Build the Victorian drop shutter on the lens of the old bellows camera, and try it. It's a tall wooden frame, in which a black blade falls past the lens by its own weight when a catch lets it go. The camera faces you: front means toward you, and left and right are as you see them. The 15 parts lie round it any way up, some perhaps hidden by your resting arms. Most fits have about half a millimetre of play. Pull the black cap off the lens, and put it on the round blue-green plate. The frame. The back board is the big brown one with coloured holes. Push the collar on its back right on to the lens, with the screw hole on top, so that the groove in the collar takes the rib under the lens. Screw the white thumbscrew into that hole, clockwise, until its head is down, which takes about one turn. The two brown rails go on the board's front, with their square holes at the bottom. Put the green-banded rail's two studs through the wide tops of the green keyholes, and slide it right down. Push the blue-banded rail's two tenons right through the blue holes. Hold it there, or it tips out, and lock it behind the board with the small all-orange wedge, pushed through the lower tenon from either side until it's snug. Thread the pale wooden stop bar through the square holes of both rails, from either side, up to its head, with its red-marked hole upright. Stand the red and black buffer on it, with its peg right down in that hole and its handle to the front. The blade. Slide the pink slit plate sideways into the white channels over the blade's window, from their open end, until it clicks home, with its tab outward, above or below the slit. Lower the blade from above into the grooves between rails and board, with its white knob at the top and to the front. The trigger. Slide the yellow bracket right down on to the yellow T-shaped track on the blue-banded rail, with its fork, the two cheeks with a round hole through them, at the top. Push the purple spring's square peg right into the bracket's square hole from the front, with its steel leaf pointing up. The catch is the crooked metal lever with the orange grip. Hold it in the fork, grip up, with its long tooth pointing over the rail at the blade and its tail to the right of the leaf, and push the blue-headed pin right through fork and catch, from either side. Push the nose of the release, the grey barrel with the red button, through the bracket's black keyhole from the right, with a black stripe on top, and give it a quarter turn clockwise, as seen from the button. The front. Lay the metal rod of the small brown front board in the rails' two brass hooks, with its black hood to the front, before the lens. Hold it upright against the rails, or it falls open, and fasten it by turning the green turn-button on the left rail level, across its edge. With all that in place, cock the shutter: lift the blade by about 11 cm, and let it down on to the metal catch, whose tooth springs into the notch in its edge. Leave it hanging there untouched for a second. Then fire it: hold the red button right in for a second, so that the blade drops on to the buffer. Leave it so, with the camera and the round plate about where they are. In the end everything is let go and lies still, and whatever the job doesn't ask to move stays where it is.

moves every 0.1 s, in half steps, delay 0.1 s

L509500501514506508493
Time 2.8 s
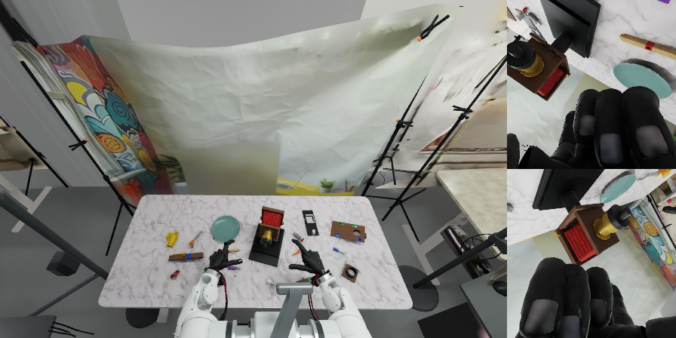C547 R552771362404519523480514403091e605756239 L478784367589539525466518592093e431760243

L518498502527512513493
L523502498530514516494
L523504498530514516500
L523504500527514515495
L522502500530514516500
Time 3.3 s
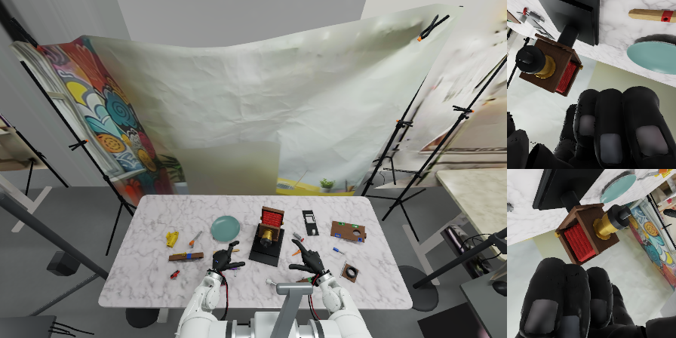C547 R552771362404519523480514403091e605756239 L483783368585545526477488597081e429759244

L522500500530514516494
L523504500530514516500
L522502502530514516495
L522502502530514516500
L522500502530514516494
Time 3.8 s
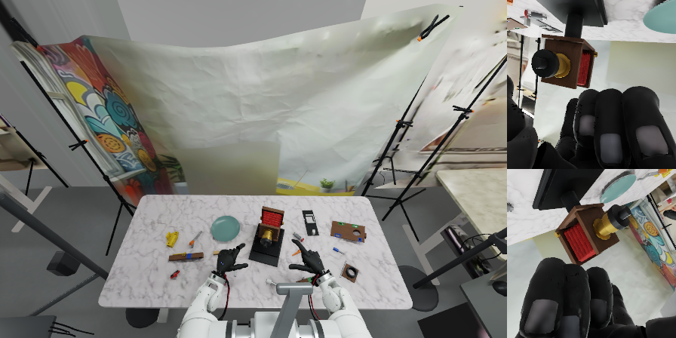C547 R552771362404519523480514403091e605756239 L489783368581550530493458590070e428760248

L522500502530514516500
L522500502530514516495
L522502502530514516500
L522502502530514516494
L520500503530514516500
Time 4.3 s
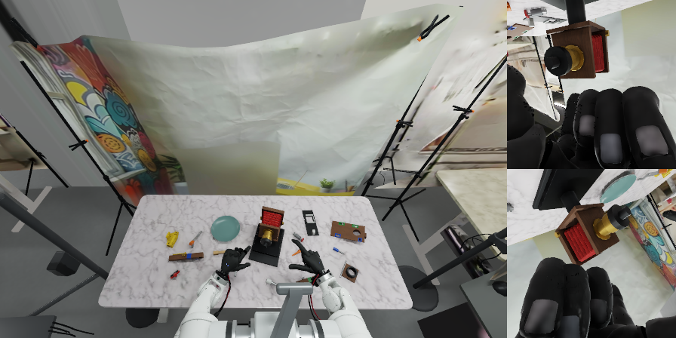C547 R552771362404519523480514403091e605756239 L494783368578553534511435575058e426762255

L520500503532514516495
L520500503532514516500
L520500503530514516494
L519500505531512518500
L519500505531512518495
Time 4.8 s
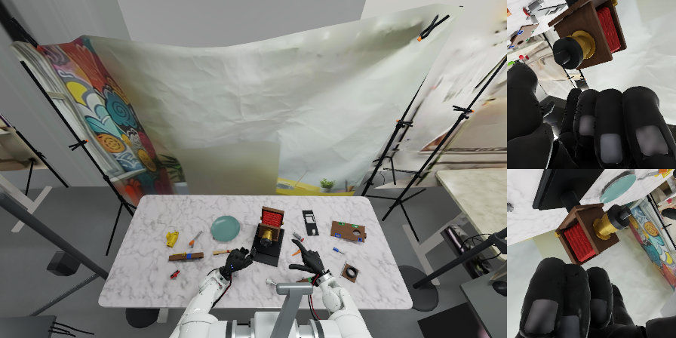C547 R552771362404519523480514403091e605756239 L500782369574554541531419551047e426763264

L520498503530514516500
L520498503532514516494
L519500505532514516500
L519500505530514516500
L520498507530514516500
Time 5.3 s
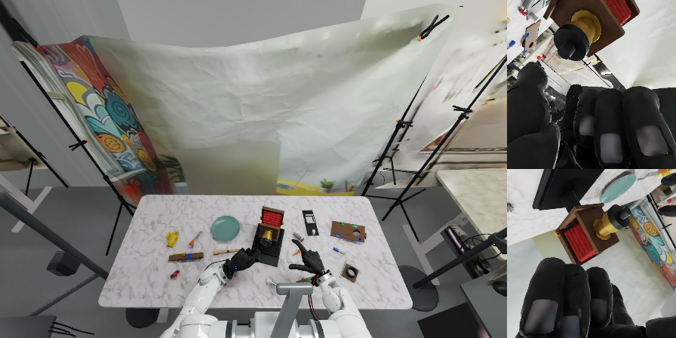C547 R552771362404519523480514403091e605756239 L505782369571552547548415522038e426764274

L521498505532514516500
L519498505532512516500
L518500508530512516500
L518500512530514516500
L514500514521510511500
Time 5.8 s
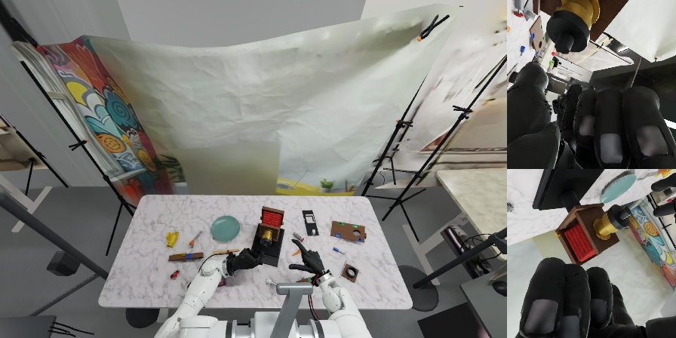C547 R552771362404519523480514403091e605756239 L509782371570549553561422491038e427763283

L510502515511504506500
L509504512508504503500
L509502512507504502500e497492527
L510504513506502504500e496490527
L506506510504502505500
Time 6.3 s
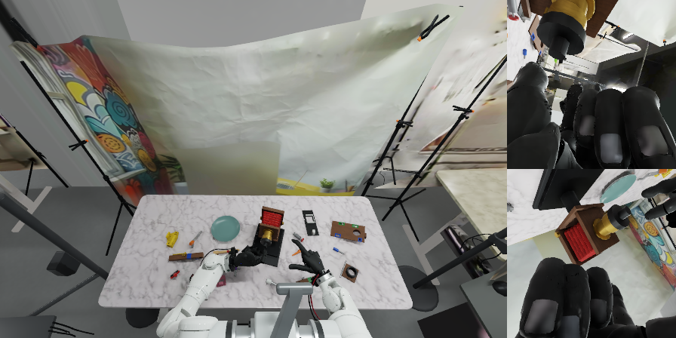C547 R552771362404519523480514403091e605756239 L512783374570547554564425483038e428763289

L503502503
hold
hold
hold
L514508509
L524516518
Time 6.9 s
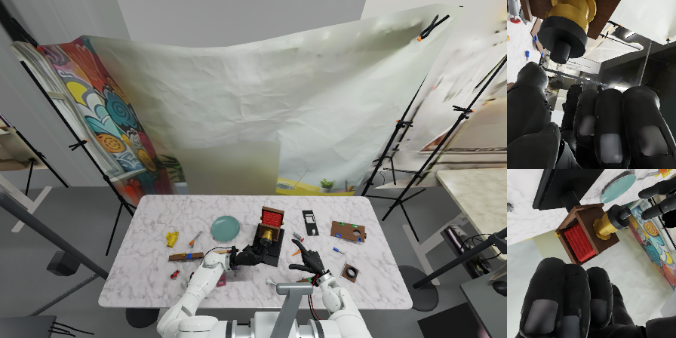C547 R552771362404519523480514403091e605756239 L513784375569547554565426482038e429762292

L524514518
L514508520
L510504520
L507502517e504490526
L506502515e501490525
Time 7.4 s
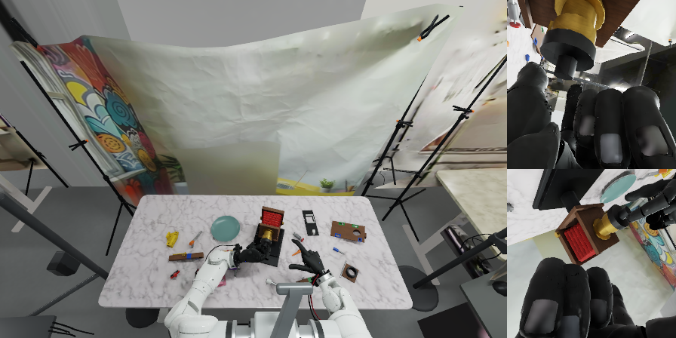C547 R552771362404519523480514403091e605756239 L517785380570547554564425482038e433763297

L502504512
L502502512
L505500513
L505500513
L503500507501502497464
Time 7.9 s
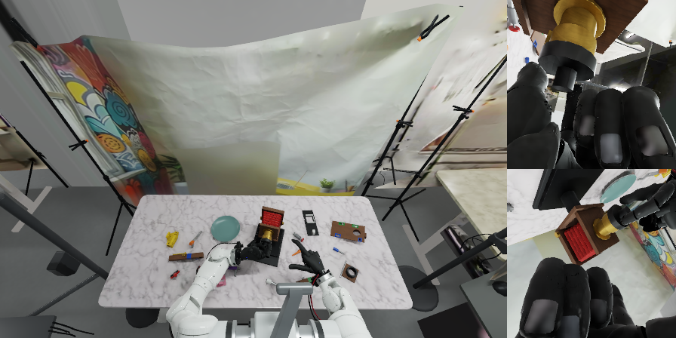C547 R552771362404519523480514403091e605756239 L518786383569547554564426482038e434762300

L499500503500502500464e495494510
L498498505500498500487e491492505
L498498505500498500487
L498498505500498500487
L496498506
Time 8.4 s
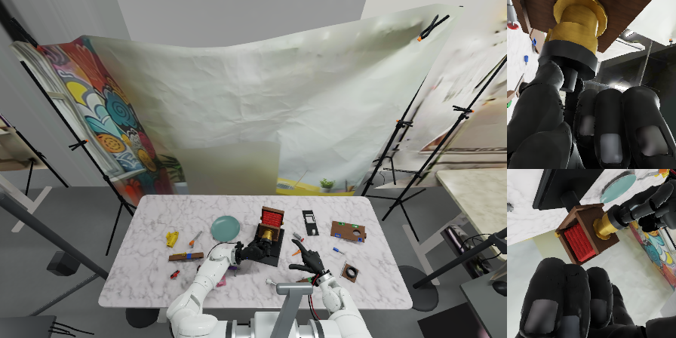C547 R552771362404519523480514403091e605756239 L519786382571547553564425481018e434761301

L496498506
L498498505
L498498505
L496498506
L496498506
L498498505
L498498505
L496498506
L496498506
L498498505
L498498505
L496498506
L496498506
L498498505
L498498505
L496498506
L496498506
L498498505
L498498505
L496498506
L496498506
L498498505
L498498505
L496498506
L497500503
L496498500
L494498496
L493500492
L491500488
L493498488
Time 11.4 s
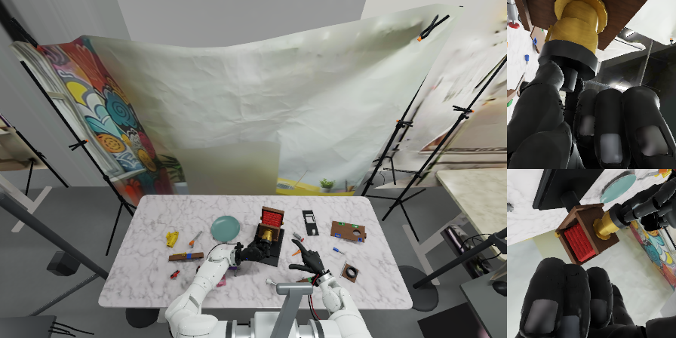C547 R552771362404519523480514403091e605756239 L518786380570547553564425481018e432761300

L493498492e481492496
L495498491e482490498
L497502486
L497500486
L496502489
